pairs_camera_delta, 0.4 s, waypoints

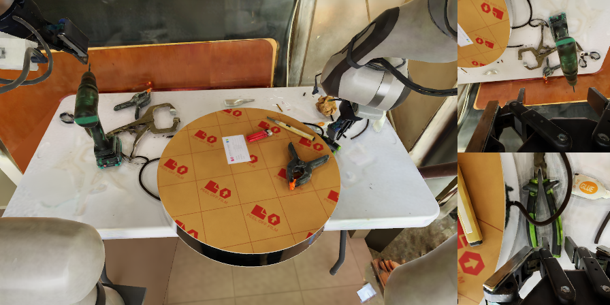R 328 -45 911, -13 61 78, 77 -44 47, 30. L -315 -177 559, 6 21 98, -100 -5 7, 88. Camera 694, -1 -66 -75

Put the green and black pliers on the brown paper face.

R: position x=+1 y=+12 z=+17 rotation rx=-0.5 ry=-0.1 rz=+0.1 grip=-1 | L: grip=+1
